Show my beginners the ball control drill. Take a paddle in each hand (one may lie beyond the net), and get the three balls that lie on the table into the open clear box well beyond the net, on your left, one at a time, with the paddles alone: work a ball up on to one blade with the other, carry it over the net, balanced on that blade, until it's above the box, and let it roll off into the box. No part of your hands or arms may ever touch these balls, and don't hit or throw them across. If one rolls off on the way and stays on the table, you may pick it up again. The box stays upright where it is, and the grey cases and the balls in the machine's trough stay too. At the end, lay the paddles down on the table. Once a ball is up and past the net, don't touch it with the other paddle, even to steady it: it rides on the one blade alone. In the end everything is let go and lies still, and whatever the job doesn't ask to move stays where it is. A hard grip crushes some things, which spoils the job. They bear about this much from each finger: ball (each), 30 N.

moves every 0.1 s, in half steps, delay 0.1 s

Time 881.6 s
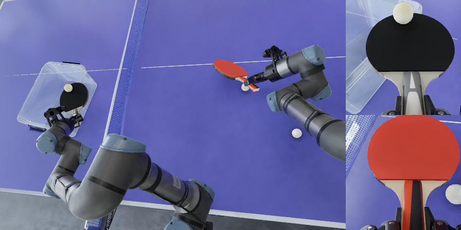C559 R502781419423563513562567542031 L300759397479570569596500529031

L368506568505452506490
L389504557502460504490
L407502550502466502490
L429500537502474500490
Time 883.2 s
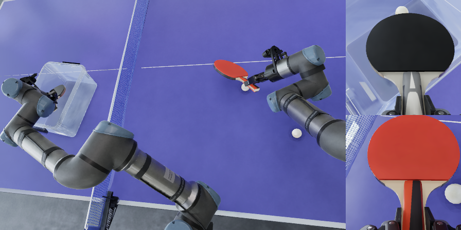C559 R502781419423563513562567541031 L273752413482595527582499558031

L500496502494500497490
hold
hold
hold
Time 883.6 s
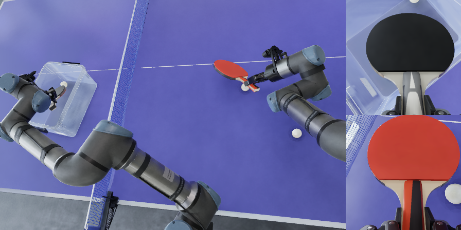C559 R502781419423563513562567541031 L273751413485596523582499558031

hold
hold
hold
hold
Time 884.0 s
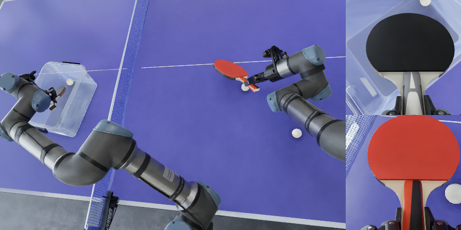C559 R502781419423563513562567541031 L273751413485596523582499558031

hold
hold
hold
hold
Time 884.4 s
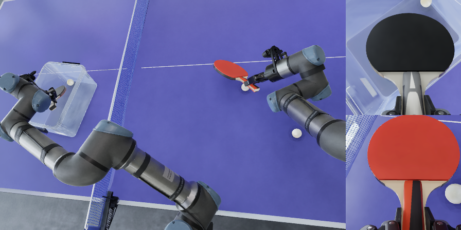C559 R502781419423563513562567541031 L273751413485596523582499558031

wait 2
L500496500
L505496493506500503490
L511498487513500509490
L529504467530502519490
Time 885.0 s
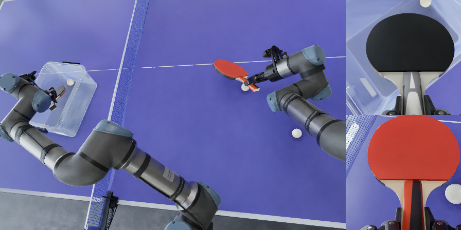C559 R502781419423563513562567542031 L274751413484596524582499558031

L545508449545504530490
L590510433556514535490
L629512423562524536490
L664510427551534527490
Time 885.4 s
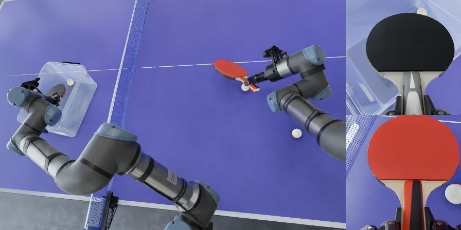C559 R502781419423563513562567542031 L278752409476589539583498556031

L686508435538542518490
L696506446525548512490
L699506456517552506490
L697506464512552503490
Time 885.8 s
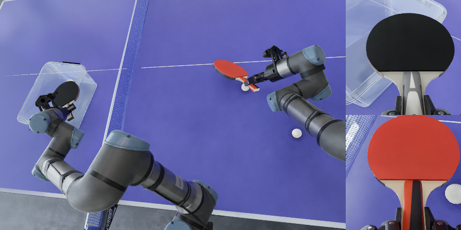C559 R502781419423563513562567542031 L299753401476578558591497541031

L696506468510554501490
L696506472508554501490
L694508474508554501490
L695510478508554501490
